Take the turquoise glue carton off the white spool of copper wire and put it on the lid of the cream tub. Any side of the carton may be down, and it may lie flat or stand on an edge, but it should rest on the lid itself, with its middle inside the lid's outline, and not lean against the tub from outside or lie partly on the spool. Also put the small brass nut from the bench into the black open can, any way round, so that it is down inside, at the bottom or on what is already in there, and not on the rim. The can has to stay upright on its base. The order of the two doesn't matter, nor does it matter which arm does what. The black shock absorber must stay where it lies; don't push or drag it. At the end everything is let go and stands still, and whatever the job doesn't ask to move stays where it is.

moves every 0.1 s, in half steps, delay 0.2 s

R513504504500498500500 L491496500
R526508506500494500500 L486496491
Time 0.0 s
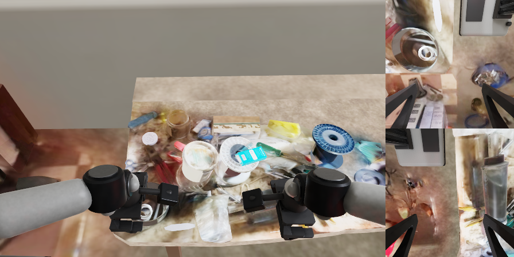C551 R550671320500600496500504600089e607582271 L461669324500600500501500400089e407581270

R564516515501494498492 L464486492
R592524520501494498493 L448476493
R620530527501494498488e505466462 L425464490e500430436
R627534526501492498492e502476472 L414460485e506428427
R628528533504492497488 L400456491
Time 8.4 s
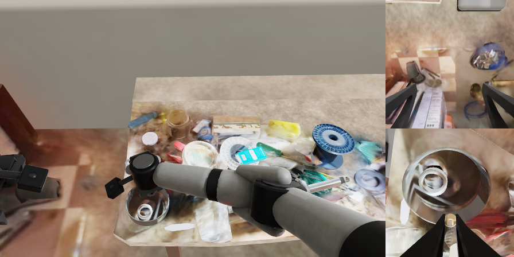C551 R464697351502600500459501591014e533617307 L401643319500600499501499400089e410556236

R499500506
R500500504
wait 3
R493516505
R486534511
R486548506
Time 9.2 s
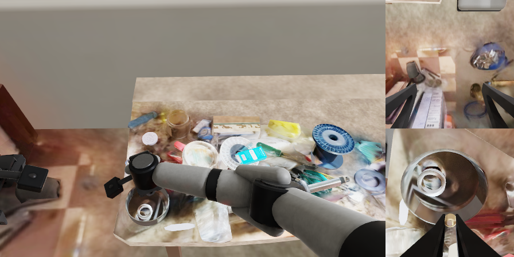C551 R464698352502600501459500591014e532617307 L401643319500600499501499400089e410556236

R485550499
R490536497
R494524495
R494508499499500502514
R496502498499500502514
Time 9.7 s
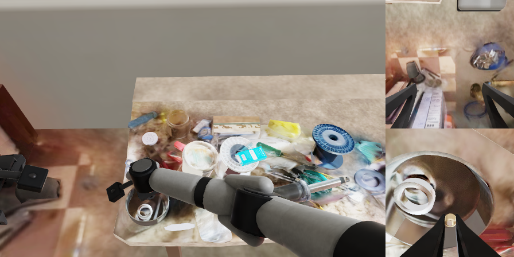C551 R462708354502600501459500591014e525620304 L401643319500600499501499400089e410556236

R498500499500500500512
hold
hold
hold
hold
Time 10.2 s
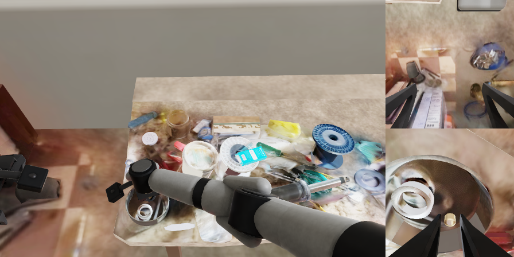C551 R461709354501600500459500591026e525620304 L401643319500600499501499400089e410556236

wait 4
R500484500
R500470500
R504428502
R509398504
R537384516
R563384522502500501500
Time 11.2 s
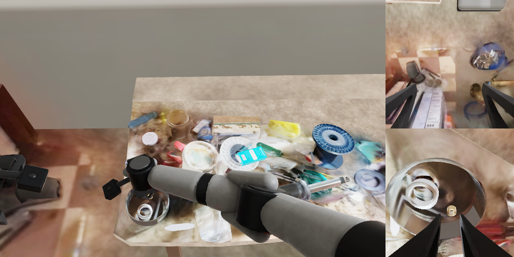C551 R461700353500600500459500591026e530617306 L401643319500600499501499400089e410556236

R608418534504502502509
R631446541503504504509
R646478542502504505513
R645494539503502508509
R643498540505502509513
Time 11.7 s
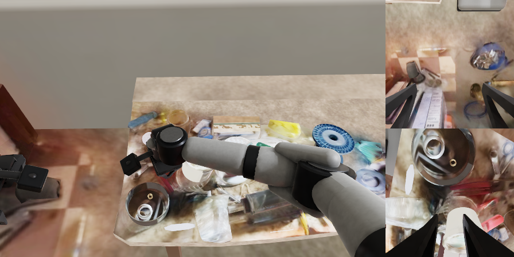C551 R480678359496600502459497591035e553607310 L401643319500600499501499400089e410556236

R642498537503504508510
R637502533502504510513
R635502532504502511509
R632502530502502510513
R626502528502502510509
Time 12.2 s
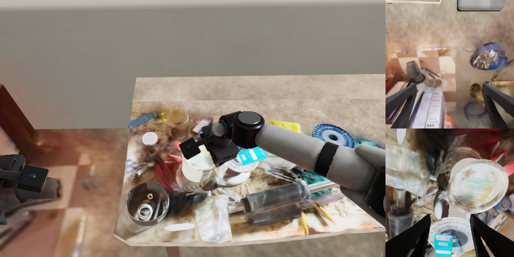C551 R514677369487599506460490591055e580604303 L401643319500600499501499400089e410556236

R606502525502502510505
R590504517501502507500
R557504510500502504500
R534500508500502504500
R512498503
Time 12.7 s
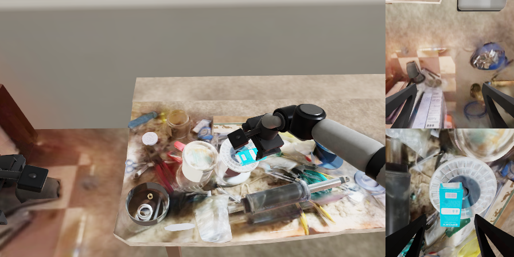C551 R541677376480598508462484591065e592601295 L401643319500600499501499400089e410556236

R504498500
hold
hold
hold
hold
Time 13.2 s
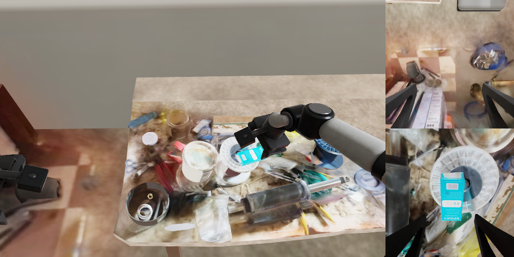C551 R543677376478597508462484591065e593601294 L401643319500600499501499400089e410556236

hold
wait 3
R496510503
R494520504
R490540506500502500500
R489552510
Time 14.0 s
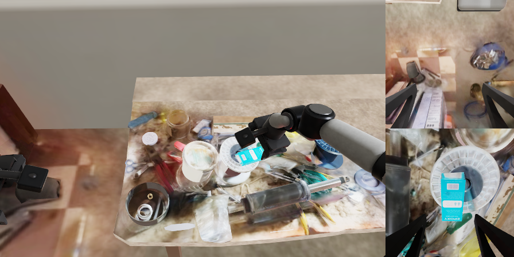C551 R543678376478597508463484591065e592602294 L401643319500600499501499400089e410556236

R488546507498502499494
R489534504498502499494
R493520505500500500495
R497516505
R500510504501500498471
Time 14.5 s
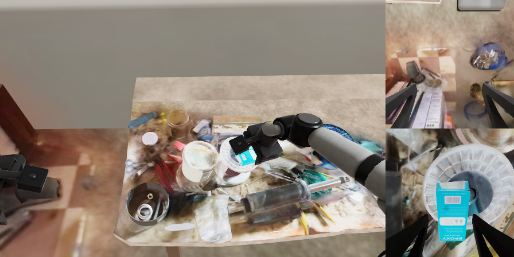C551 R541688377478597508464485592059e589607296 L401643319500600499501499400089e410556236

R498504504503500499472
R501500503503502499486
R502502501501500498493
R499500502500500500493
R500500500500500500493
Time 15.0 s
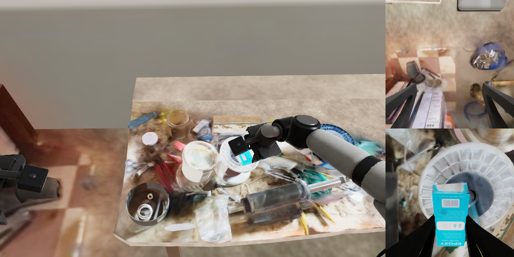C551 R540689378477597509464484592038e588608297 L401643319500600499501499400089e410556236

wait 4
R504488500
R508474497
R482450500498500499490
R456430503496500498490
R411440510496496500490
R381464511494496499490
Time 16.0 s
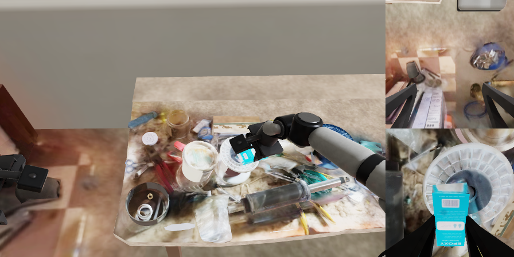C551 R540685377479597507465485593038e588607297 L401643319500600499501499400089e410556236

R370490508491496500504
R378498510491496500500
R396500512492498498490
R407500508494496499490
R441504507496498500504
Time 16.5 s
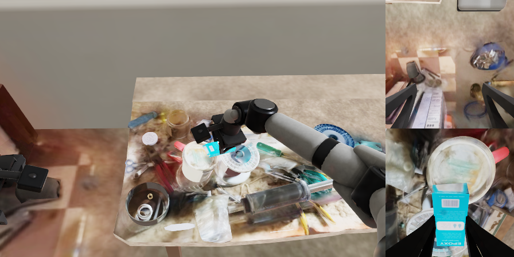C551 R513680380479598501463492593037e574608305 L401643319500600499501499400089e410556236

R469508505
R492506503
hold
hold
hold
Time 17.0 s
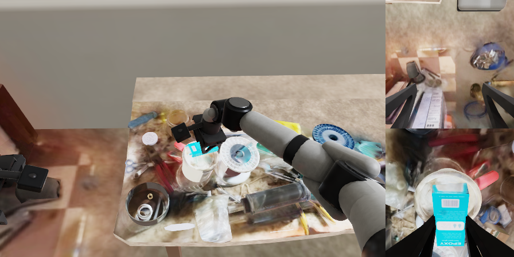C551 R502682381480598498462494592037e563610309 L401643319500600499501499400089e410556236

R501510498
R500522496
R497530492
R494532495
R493524497
R493518497
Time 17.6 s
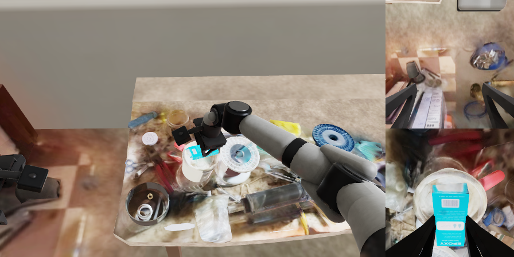C551 R502686380480598498463495593037e562611309 L401643319500600499501499400089e410556236

R494508499500498500490
R496504500500498500504
hold
hold
R498502499500500500490
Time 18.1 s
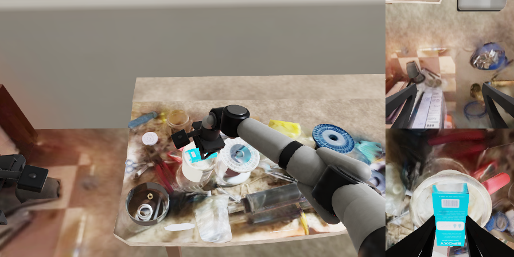C551 R502688380480598497462495593037e561613309 L401643319500600499501499400089e410556236

R498502499500500500519
R498502499500500500520
R498500499500498500514
hold
hold
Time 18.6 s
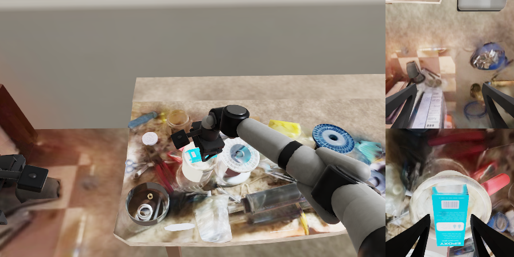C551 R501689380480598497462495592055e561612309 L401643319500600499501499400089e410556236

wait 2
R502490501
R505480503
R510454503500500500513
R513428502500500500513
R514426507502502501517
R515436505502500501511
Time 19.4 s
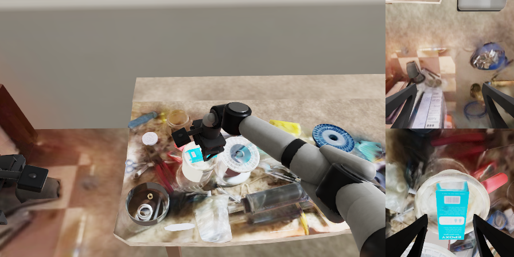C551 R502684380480598497461495592064e563611309 L401643319500600499501499400089e410556236

R513458502500500500508
R508468502
R501482498
R500488500
R498492499
